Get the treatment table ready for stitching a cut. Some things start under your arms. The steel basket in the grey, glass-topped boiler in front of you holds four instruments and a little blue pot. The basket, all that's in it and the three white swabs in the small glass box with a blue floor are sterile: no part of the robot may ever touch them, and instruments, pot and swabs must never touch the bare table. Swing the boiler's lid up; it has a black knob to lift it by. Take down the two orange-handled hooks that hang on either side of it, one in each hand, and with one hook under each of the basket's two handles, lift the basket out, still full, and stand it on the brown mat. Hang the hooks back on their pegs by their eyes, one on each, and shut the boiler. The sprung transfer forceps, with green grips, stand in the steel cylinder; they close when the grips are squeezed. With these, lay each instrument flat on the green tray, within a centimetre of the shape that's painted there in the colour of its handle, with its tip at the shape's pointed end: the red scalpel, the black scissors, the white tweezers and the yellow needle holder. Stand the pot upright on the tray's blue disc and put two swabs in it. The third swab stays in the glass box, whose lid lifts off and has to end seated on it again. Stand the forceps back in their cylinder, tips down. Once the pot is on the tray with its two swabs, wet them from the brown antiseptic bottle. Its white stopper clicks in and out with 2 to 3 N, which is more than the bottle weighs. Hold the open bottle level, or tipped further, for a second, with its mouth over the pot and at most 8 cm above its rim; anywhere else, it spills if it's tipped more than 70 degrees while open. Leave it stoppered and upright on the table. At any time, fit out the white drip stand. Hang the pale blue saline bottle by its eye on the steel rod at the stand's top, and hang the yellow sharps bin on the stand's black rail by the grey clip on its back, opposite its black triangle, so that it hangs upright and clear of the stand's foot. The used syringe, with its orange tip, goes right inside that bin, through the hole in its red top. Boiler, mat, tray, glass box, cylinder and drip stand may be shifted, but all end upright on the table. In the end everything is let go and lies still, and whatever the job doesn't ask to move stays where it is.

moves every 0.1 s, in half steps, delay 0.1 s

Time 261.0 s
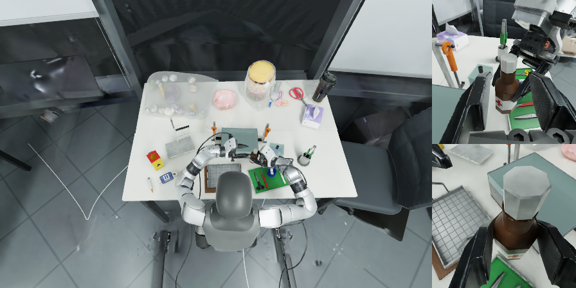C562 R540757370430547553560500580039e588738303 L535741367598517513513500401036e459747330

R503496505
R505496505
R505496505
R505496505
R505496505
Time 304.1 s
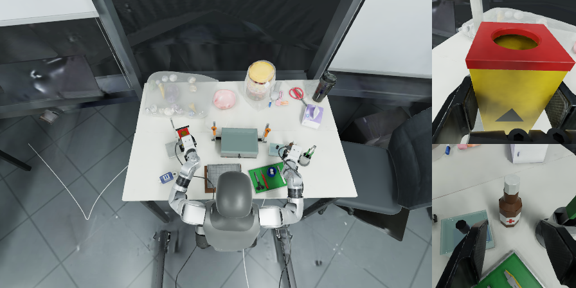C562 R594767381536547580591500459051e580754300 L455758397463526589592500538052e452757316

L509496522500504500490
L509496522
L510496518
L508496511
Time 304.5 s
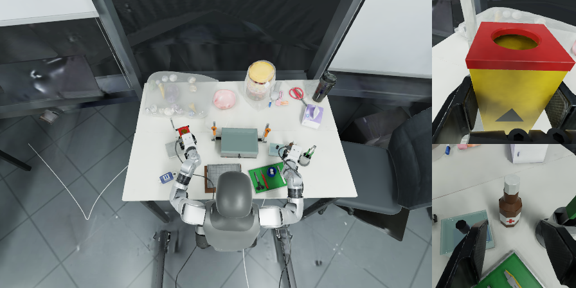C562 R594767381536547580591500459051e580754300 L455758399464527589593500538052e453756317

L509494507
L509492505
L511492506
L509492505
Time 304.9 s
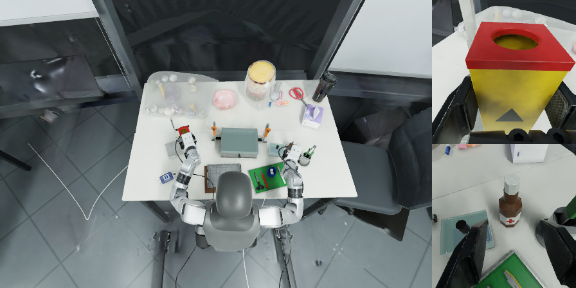C562 R594767381536547580591500459051e580754300 L455759400464527589593500537052e453756318

L507496505
L506500503
hold
hold
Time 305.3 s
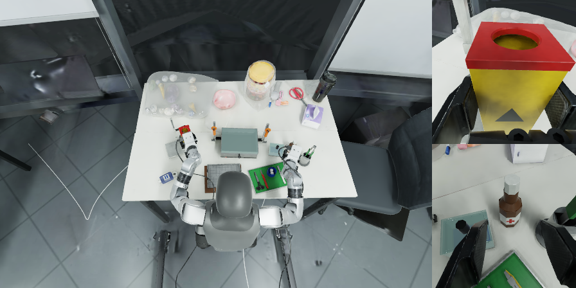C562 R594767381536547580591500459051e580754300 L456758401464527590593501537052e453755319

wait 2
L499500508
L496500516
L495502521
L493504521498502500490
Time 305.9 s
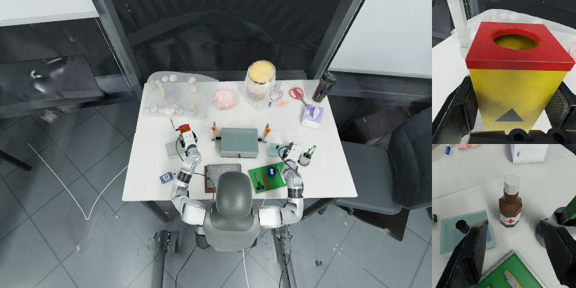C562 R594767381536547580591500459051e580754300 L456758402465526590593500537052e454755320

L494508513
L495512505
L496512499
L498514500
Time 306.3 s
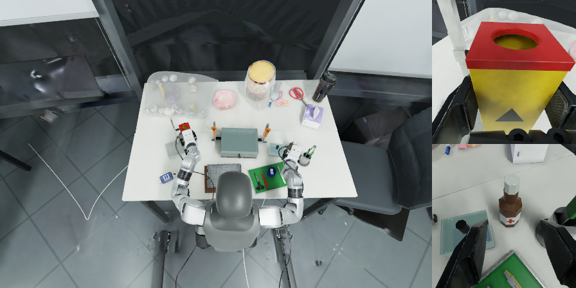C562 R594767381536547580591500459051e580754300 L456759405466527590594500535052e454754321

L498520498502498500490
L498520500504500501490
L496518499504500503490
L496514499506500503490
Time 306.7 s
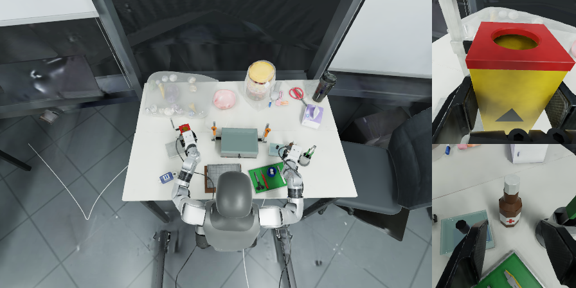C562 R594767381536547580591500459051e580754300 L455761405466525590593499536052e455755320

L498518500506500503490
L498516500
L500508500
L500506498
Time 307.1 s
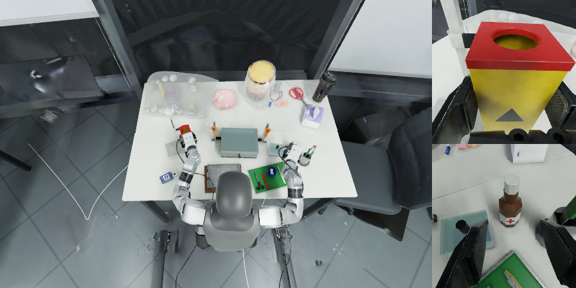C562 R594767381536547580591500459051e580754300 L455763405465522591593500536052e455756319

L500506498
L498504498
L498504498
L498504498
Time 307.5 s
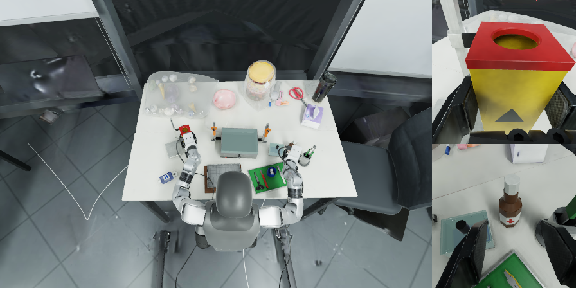C562 R594767381536547580591500459051e580754300 L455763405465521591593499536052e455757319

L498504498
L498504498
L498504498
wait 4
L500502500500498500520
L500504500500498500520
L500500500500500500515
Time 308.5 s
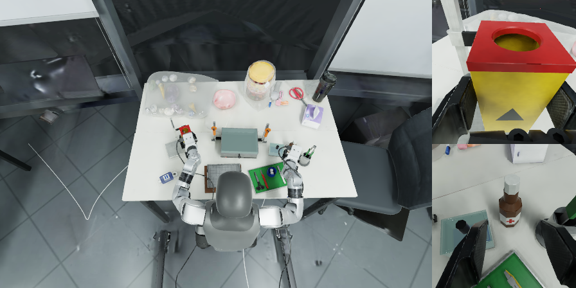C562 R594767381536547580591500459051e580754300 L455764405465522591594500535062e455757319

hold
L502496502
L502496502
hold
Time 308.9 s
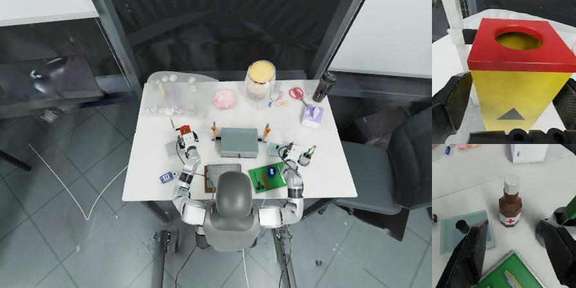C562 R594767381536547580591500459051e580754300 L455764404465522591593500536070e455757318

L512498473
L522498445
L533496426
L526492449
L520496448496506501500
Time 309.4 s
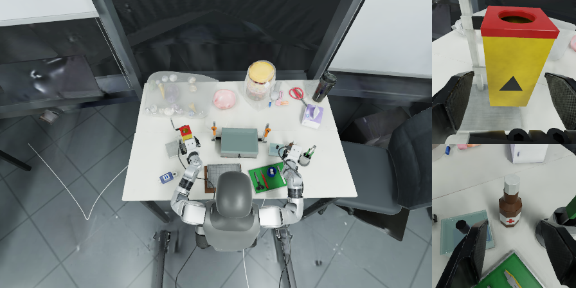C562 R594767381536547580591500459051e580754300 L458764396465521591593500536070e453760312

L516504436489510504500
L513506437487510504500
L505506454481518505494
L489510466475524508494
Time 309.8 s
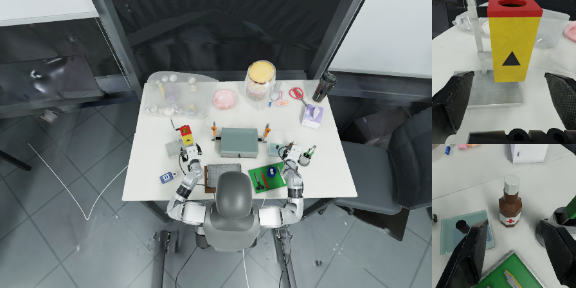C562 R594767381536547580591500459051e580754300 L460764386469525592595505531070e449760305

L479518467466528511500
L480520469464528509500
L478518471464528509500
L478520471464528509500
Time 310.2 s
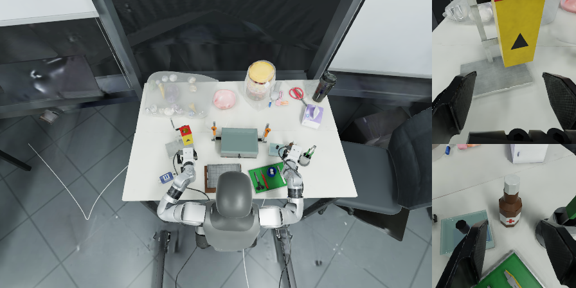C562 R594767381536547580591500459051e580754300 L457766381481540590598517514066e441753302

L476520470464528509500
L474520470464528509500
L470520469464526509500
L472522468464526509500
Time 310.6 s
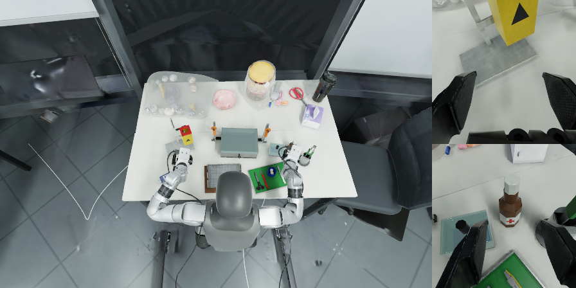C562 R594767381536547580591500459051e580754300 L453769376493557582597524491066e434743300

L470518469466524509500
L468518469466524511500
L466516471466524511500
L462518470466524513500
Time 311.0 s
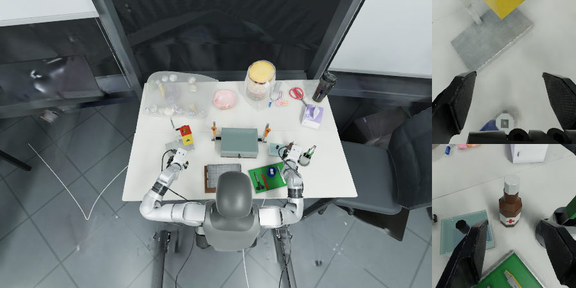C562 R594767381536547580591500459051e580754300 L449772370503572569591526469066e430733300

L462520470466524513500
L462518470466524513500
L462518470466524513500
L462520468466524513500
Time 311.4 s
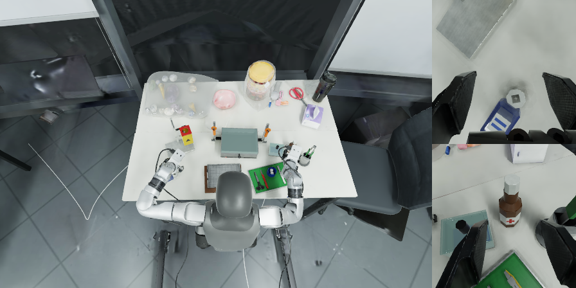C562 R594767381536547580591500459051e580754300 L445775365508585552582524448066e429725301

L460520468465524515500
L459520466465524515500
L456518467465524517500
L453520465465524517500
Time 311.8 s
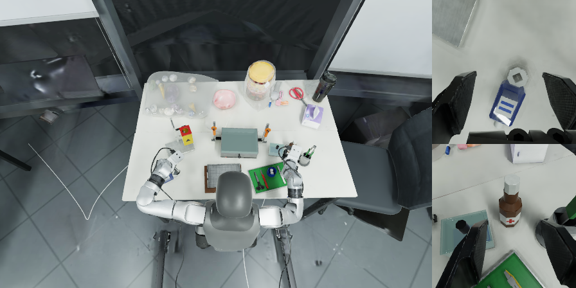C562 R594767381536547580591500459051e580754300 L441777360510594533570517430066e430721304

L463512478478514513500
L467514477478512511500
L475510480480512509500
L472508484480514509500
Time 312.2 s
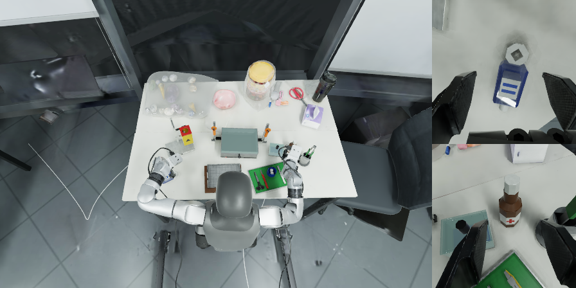C562 R594767381536547580591500459051e580754300 L437779356506598518559511420066e430721306

L478506487487508506500
L479504489489506506500
L481504489489506506500
L479504491487506506500
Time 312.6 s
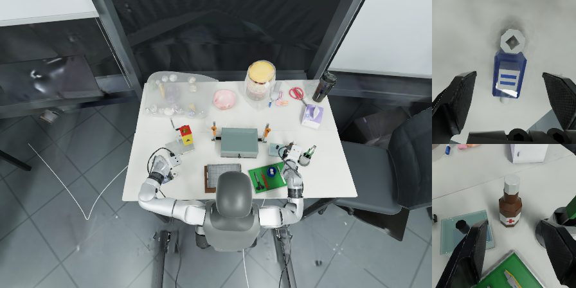C562 R594767381536547580591500459051e580754300 L435781354504600509552505415066e431722307

L479506489487508506500
L479504489487508506500
L483502491493504505500
L486500498
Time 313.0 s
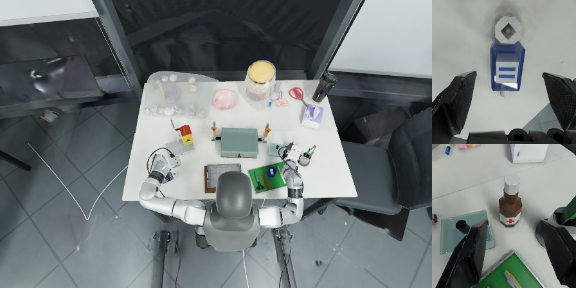C562 R594767381536547580591500459051e580754300 L433782352501600501546500411066e431722308

L490498499
L490496501
L490496501
L490496501
L492496501
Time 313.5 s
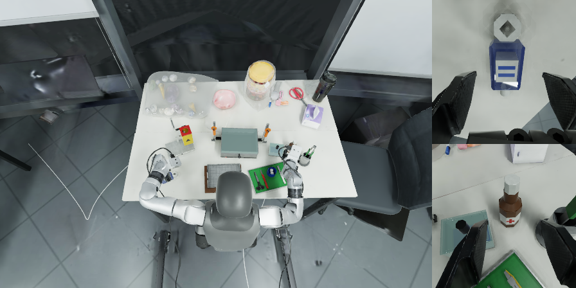C562 R594767381536547580591500459051e580754300 L432782351501600500545500411066e431722308

L496498501
hold
hold
hold
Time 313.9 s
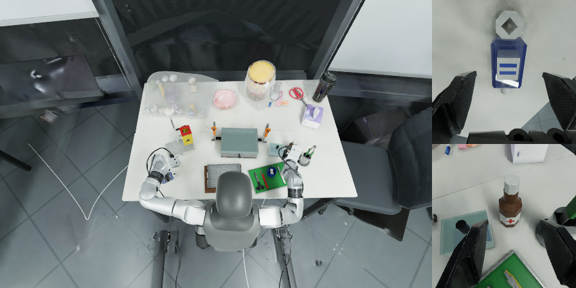C562 R594767381536547580591500459051e580754300 L432782352500600500546500411066e431723308

hold
L500516500
L500530500
L500530500500498500500
L502528500
L502526498
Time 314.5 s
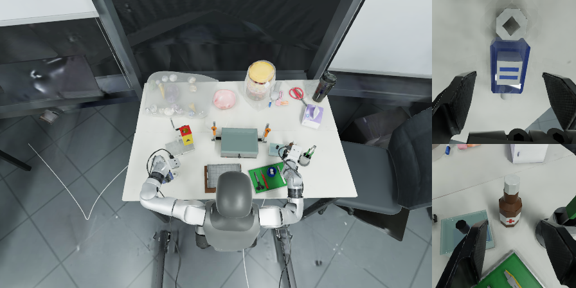C562 R594767381536547580591500459051e580754300 L431785351500600501548500412066e431724309

L502526498
L502524498
L504522499
L504520499
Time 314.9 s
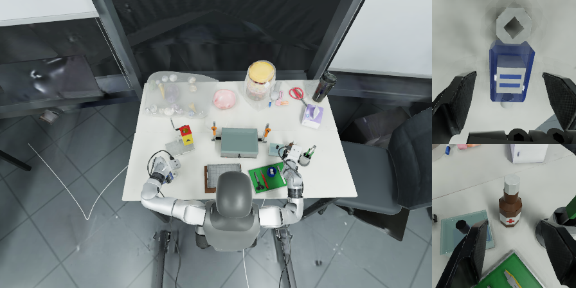C562 R594767381536547580591500459051e580754300 L431789351500600501548500412066e432726309

L504520499
L504518499
L502512498
L502508498
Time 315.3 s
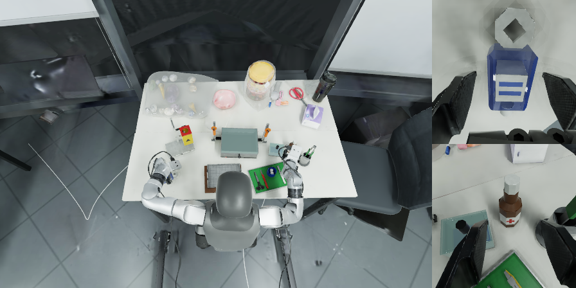C562 R594767381536547580591500459051e580754300 L431791351500600501548501412066e432728309

L504506499498502500462
L504506499498502500462
L506506499498502500475
L504504499498500498488
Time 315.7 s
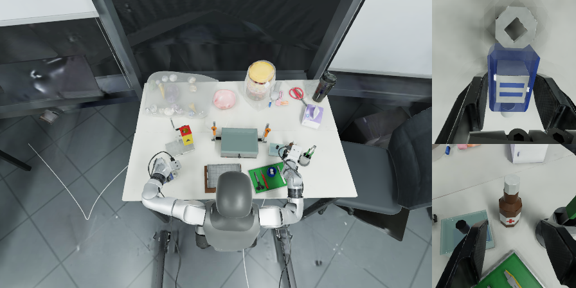C562 R594767381536547580591500459051e580754300 L431792351500600500548500412040e432728310

L504504499498500498488
L504502499498500498488
L504502499
L504502499
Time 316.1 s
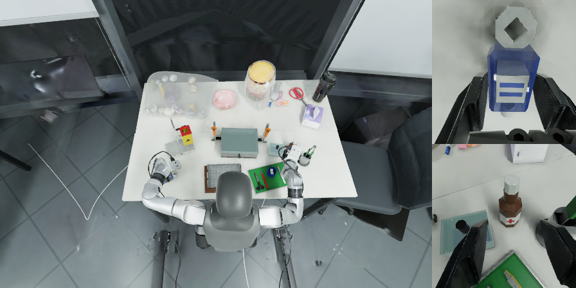C562 R594767381536547580591500459051e580754300 L431792351500600500548500412040e432727309

L504502499
L504502499
L504502499
L504502499
L502502498
hold
L505464505507496497490
L511424510515490494490
L515414520526482490490
L518428529534476487490
L522450531537476483490
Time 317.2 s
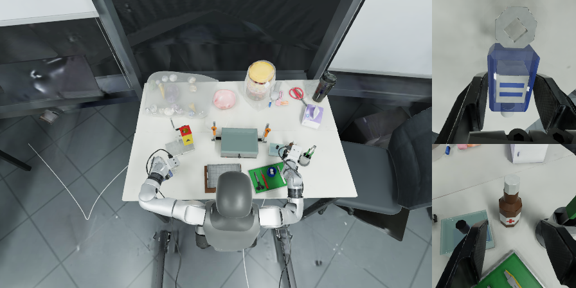C562 R594767381536547580591500459051e580754300 L432783352502600508554506416040e431722306

L519450537541474484490
L521452539541476484490
L520452541543476484490
L522452544543476484490
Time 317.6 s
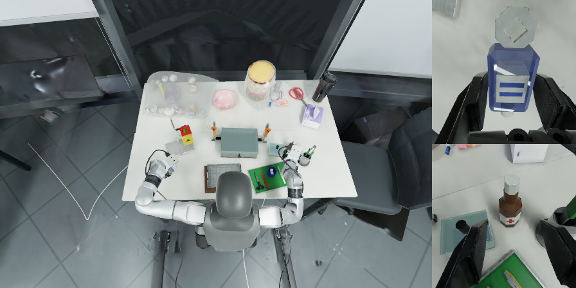C562 R594767381536547580591500459051e580754300 L434777356507596528568516428040e430716302

L526452544543476484490
L528448546545476482490
L528452545543476482490
L522454542543474482490
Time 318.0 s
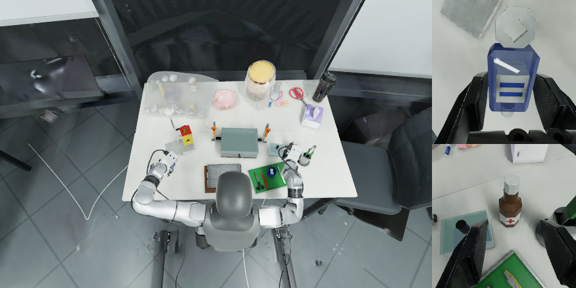C562 R594767381536547580591500459051e580754300 L437771361508586550578526443040e432706300

L519464533539474481490
L512462530539474485490
L512464530537472485490
L510462530537472485490
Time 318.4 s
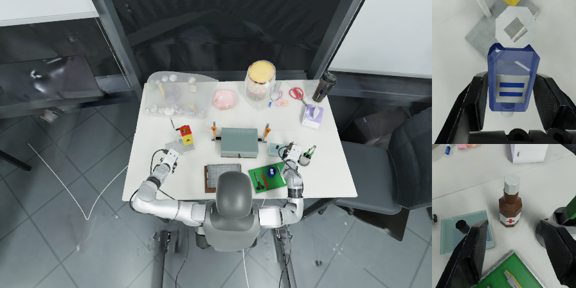C562 R594767381536547580591500459051e580754300 L441766367507572569588529462040e434702299

L510462530539474485490
L510462530539474485490
L512462530539474485490
L512460530539474485490
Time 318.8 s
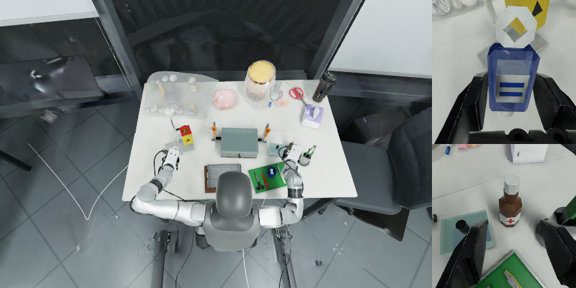C562 R594767381536547580591500459051e580754300 L443761371500556583595527482040e433704299

L512458530539474485490
L511452532540476488490
L513448532542476490490
L514450530542476492490
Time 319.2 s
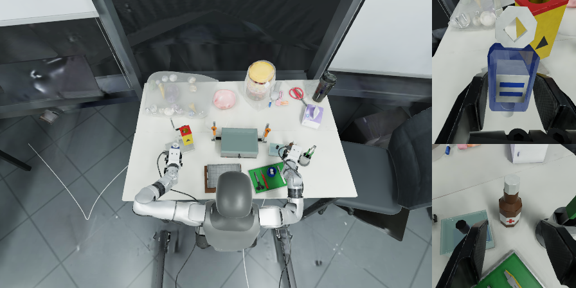C562 R594767381536547580591500459051e580754300 L445757376489539592598519503040e431713300

L514448530542476492490
L512450528540476492490e502560527
L508448525540476492490e510556532
L504456529540476492490
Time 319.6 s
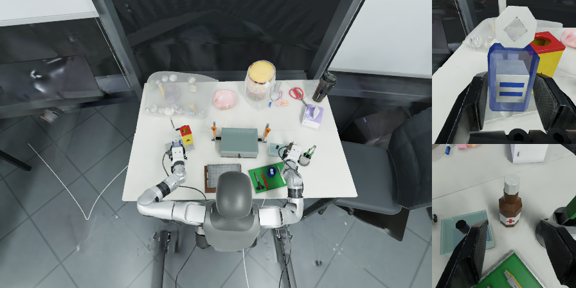C562 R594767381536547580591500459051e580754300 L448750381477518596597509522040e430726303

L504468531536474491490
L495464532529482498490
L493476523516492502490
L486482516507496505490
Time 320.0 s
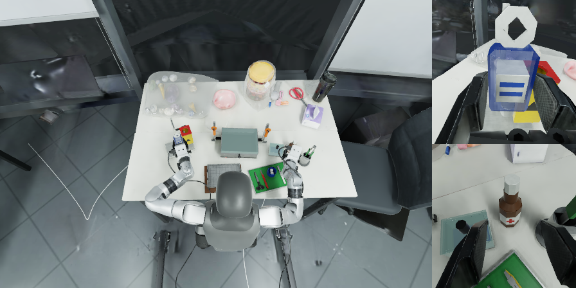C562 R594767381536547580591500459051e580754300 L449747386465504594594498535040e433736309

L495482518506500501490
L497482520506500501490
L497484520
L496486514
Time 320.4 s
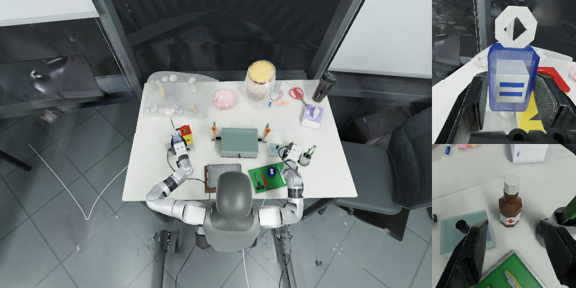C562 R594767381536547580591500459051e580754300 L447746389464502593593499537040e434737310

L499486508
L501486504
L502486502
L504486503506502499490
